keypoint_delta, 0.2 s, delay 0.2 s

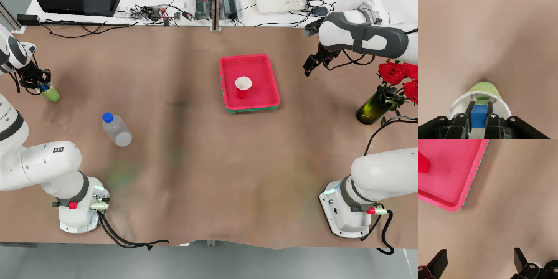R 414 772 674, 0 100 0, 86 0 51, 88. L -789 959 737, 0 100 0, 84 1 54, 19. Camera 1034, -1 90 43, 100 1 0

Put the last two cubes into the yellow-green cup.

R500500500504500502496500498 L502499497483499490516500511
